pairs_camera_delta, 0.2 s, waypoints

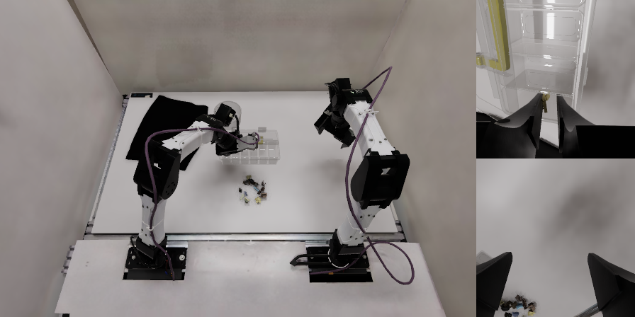R 344 -78 968, 30 23 93, 72 59 -37, 86. L -39 -32 1067, 39 29 87, 1 95 -32, 16. Camera 954, -1 -52 -85

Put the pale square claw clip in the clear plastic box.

R: position x=+0 y=+0 z=+0 grip=+1 | L: position x=-3 y=+3 z=+7 rotation rx=-0.5 ry=+1.4 rz=+0.3 grip=-7
